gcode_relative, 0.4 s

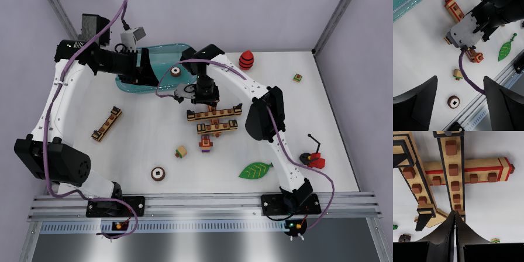R 358 -46 114, 0 1 -100, 100 9 0, 0. L 325 162 296, 38 -66 -65, -51 -74 45, 63. Camera -165 17 872, 48 0 -88, -1 -100 -1

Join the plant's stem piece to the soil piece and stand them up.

T1 G91 G1 X0.2 Y0.2 Z-0.6 A0.0 B-0.1 C0.0 S0.0
T2 G91 G1 X0.0 Y0.0 Z0.0 A0.0 B0.0 C0.0 S62.9
